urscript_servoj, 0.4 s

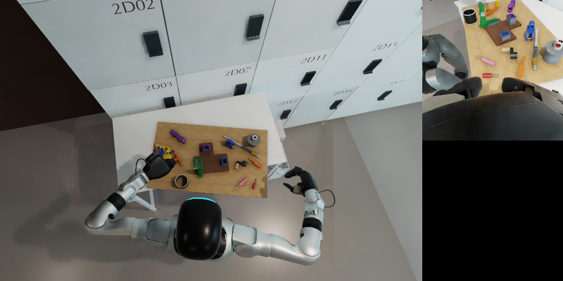R joints 30 -90 -6 8 48 -3 15, 238 -318 156, 15 81 -57, 97 -23 -8, 24, tips -27 69 135, -27 100 127, -55 42 57. L joints 6 93 -18 -29 53 0 23, 267 189 166, 42 4 -91, 35 -93 12, 12, tips 24 72 126, 29 93 125, 56 43 50. Camera -14 -21 1181, 36 2 -93, 8 -100 1
servoj([0.5307, -1.5638, -0.1001, 0.1436, 0.8349, -0.0586, 0.2594]) # right
rq_move(190) # right
set_thumb([-0.027, 0.069, 0.135]) # right
set_index([-0.027, 0.100, 0.127]) # right
set_middle([-0.055, 0.042, 0.057]) # right
servoj([0.0972, 1.6225, -0.3136, -0.5067, 0.9301, -0.0030, 0.4022]) # left
rq_move(222) # left
set_thumb([0.024, 0.072, 0.126]) # left
set_index([0.029, 0.093, 0.125]) # left
set_middle([0.056, 0.043, 0.050]) # left

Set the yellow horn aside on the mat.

rq_move(174) # right
set_thumb([-0.027, 0.070, 0.135]) # right
servoj([0.2969, 1.6343, -0.3460, -0.3577, 1.1310, 0.1111, 0.6368]) # left
rq_move(255) # left
